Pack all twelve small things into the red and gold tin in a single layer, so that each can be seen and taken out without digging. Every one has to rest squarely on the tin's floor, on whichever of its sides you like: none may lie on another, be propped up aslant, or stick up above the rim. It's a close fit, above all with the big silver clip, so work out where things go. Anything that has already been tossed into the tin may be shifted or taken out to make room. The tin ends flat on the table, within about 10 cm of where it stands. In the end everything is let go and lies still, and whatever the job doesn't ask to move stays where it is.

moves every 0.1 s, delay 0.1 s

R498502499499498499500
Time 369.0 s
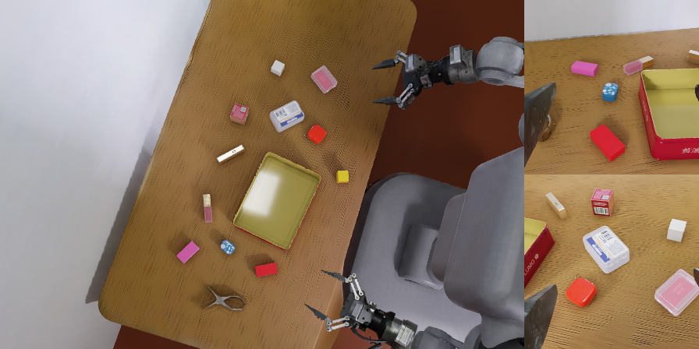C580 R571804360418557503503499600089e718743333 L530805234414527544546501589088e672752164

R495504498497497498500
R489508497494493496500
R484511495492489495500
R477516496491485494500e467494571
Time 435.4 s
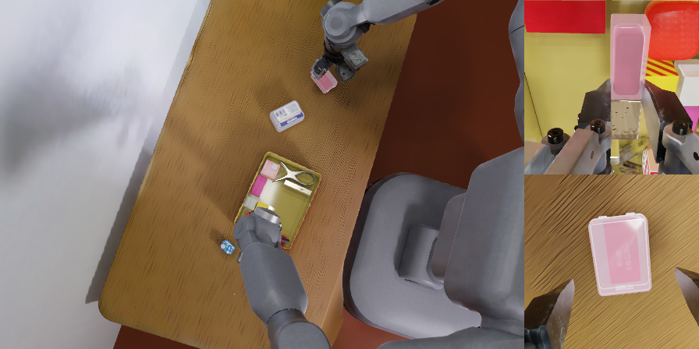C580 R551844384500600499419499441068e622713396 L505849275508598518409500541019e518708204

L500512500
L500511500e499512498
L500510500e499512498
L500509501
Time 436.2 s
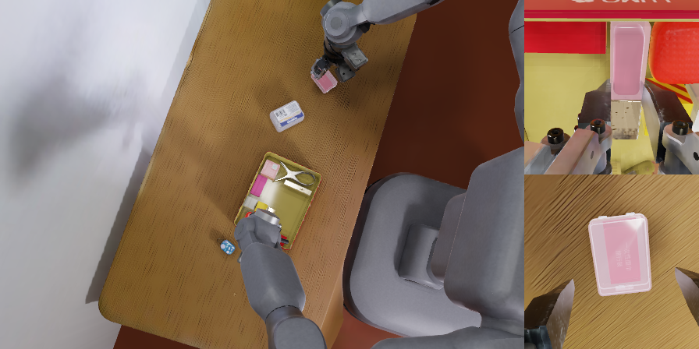C580 R551844384500600499419499441068e622713396 L505856275508598517409500541019e518715205

L500509501
L500509500
L499506500
L499504501e500507497
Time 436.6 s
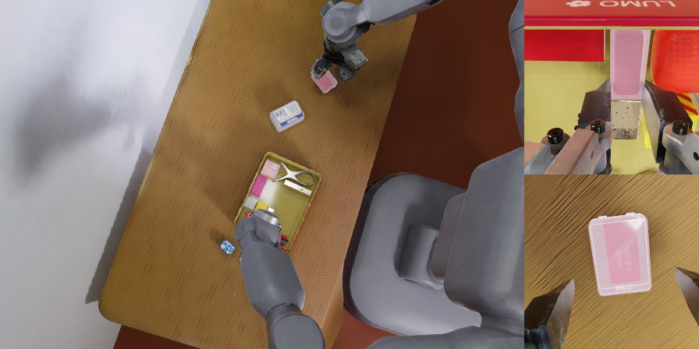C580 R551844384500600499419499441068e622713396 L505859275508598518409500541019e518717205

L499502501e500506497
hold
hold
hold
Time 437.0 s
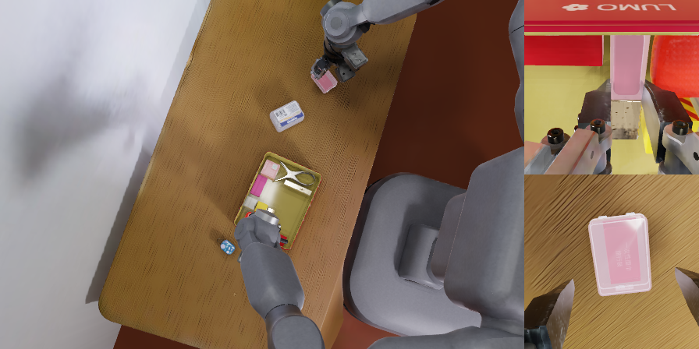C580 R551844384500600499419499441068e621713396 L505860275508598517409500541019e518718205

R499505500 L500500501500499500514
R499510500
R500518501
R501524501 L501500500500500499495
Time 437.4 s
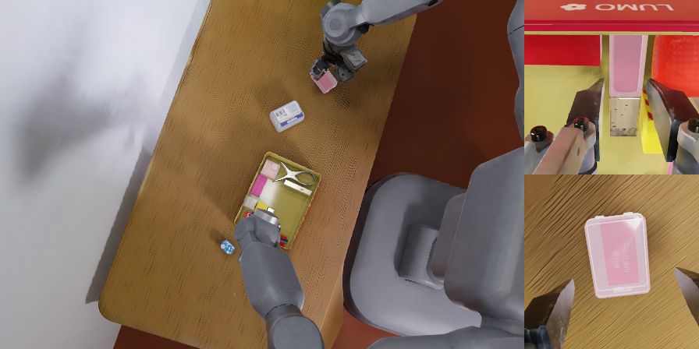C580 R550847384499600499419498442068e620714395 L505860276508598517409500541031e518718205

R502526501 L501496500500500499492
R502525501 L500491501501500500493
R502520501500499499494 L499483501501499500500
R502515500500499499494 L499478500500498500500
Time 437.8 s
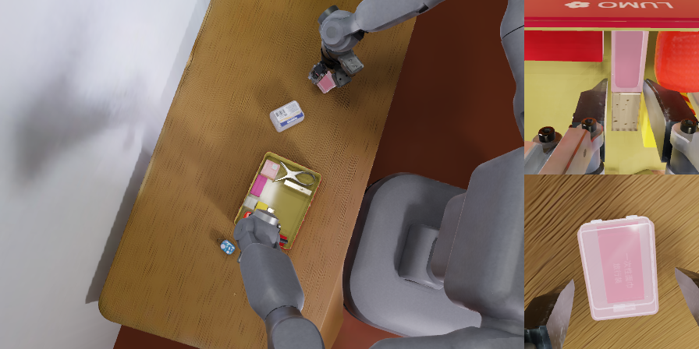C580 R550856384499600499419499441067e616717395 L505857275509598518408501540023e518716203

R501508500500500499475 L494473496498491499500
R501504500500500500478 L490471492497484498500
R500502500500500500485 L481476486495473498500
R500501500500500500493 L476482481494465498500
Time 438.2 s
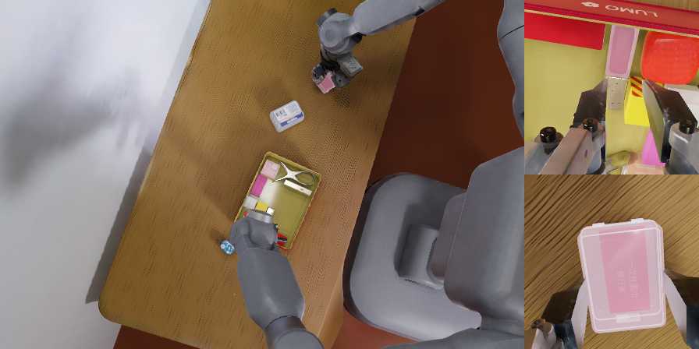C580 R550857384499600499419499441049e614718394 L501847271507599514401505516023e518711199

R501497500500500500493 L472489477493460498526
R501492500500500500493e500493500 L469493475493456498526e501482509
R499479497e505487501 L468497474493456499519
R497469494 L461499468491454501506e500474527
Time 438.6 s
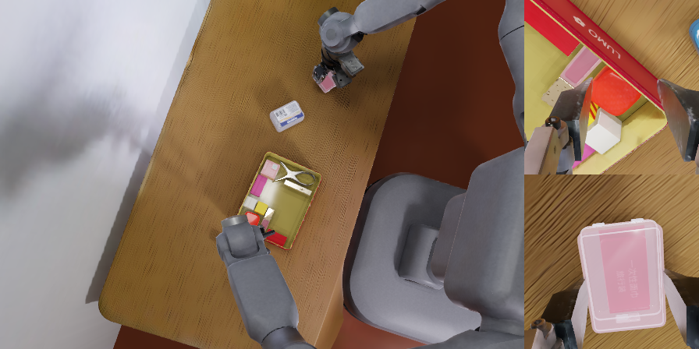C580 R551854384500600499419500441049e615716394 L492843264505599509410508457048e519708197

R491468479500497500490 L464501467492457502500e500485520
R487471465500495501490 L467502471493462502500
R481476445499492501490 L477502479495476502500
R479482433499490500490 L486503489497487502500e500496513
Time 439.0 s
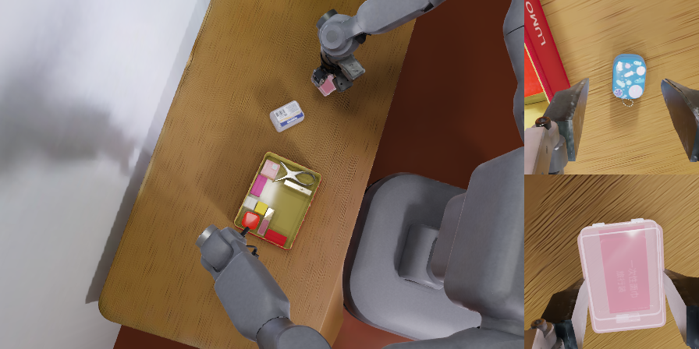C580 R548843372500600500422500437049e613712393 L481844254500600502443502418048e519703203

R478488426499489500490 L496503496499494501500e500493515
R478492424499489501490 L496500497
R480497424500489500490 L497499498
R481499423500489499490
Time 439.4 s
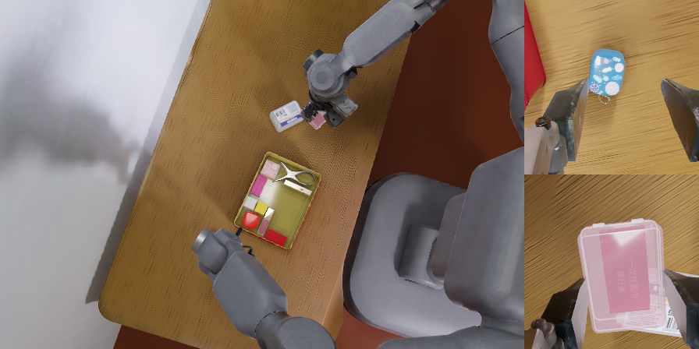C580 R539839344500600499431499427049e598711387 L480845253499600501447500415048e519701207

R480500423499489500490 Le501494511
R480501424499489500490 Le501493512
R480502426500489500490 L498499498
R479502425500489500490 L498499498
